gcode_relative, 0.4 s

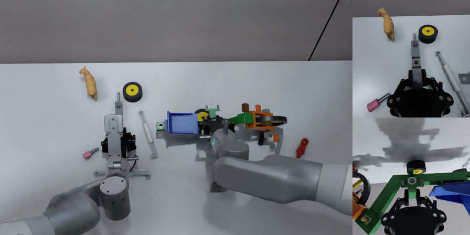R 572 -12 92, 70 8 -71, -6 100 4, 16. L 563 238 26, 85 9 -51, 11 -99 0, 20. Camera 110 81 1052, 44 0 -90, 1 -100 0

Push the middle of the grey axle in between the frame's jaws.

T1 G91 G1 X0.0 Y0.0 Z0.0 A0.0 B0.0 C0.0 S0.0
T2 G91 G1 X0.2 Y-0.4 Z19.1 A0.0 B0.0 C0.0 S0.0
